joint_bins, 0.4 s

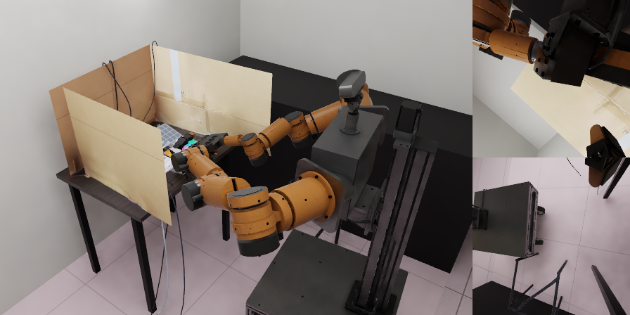R joints 160 -102 10 34 -1 -68 -85, 716 -86 34, -26 21 -94, -71 63 33, 150, tips -94 -45 167, -184 -206 115, -161 -230 108, -37 -90 43, -19 -109 35. L joints -153 -97 -93 23 1 -34 68, 784 -75 158, 4 -94 33, 11 -33 -94, 151, tips -95 47 167, -184 208 114, -160 229 104, -37 91 41, -18 109 34. Torso joints 407. Base. Camera -254 1329 1267, 41 -72 -56, -87 -49 0

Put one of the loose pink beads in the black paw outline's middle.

128 128 128 128 128 128 128 255 128 128 128 128 128 128 128 128 128 128 128 128 128 128 128 128 128 128 128 128 128 128 255 128 128 128 128 128 128 128 128 128 128 128 128 128 128 128 128 116 118 135
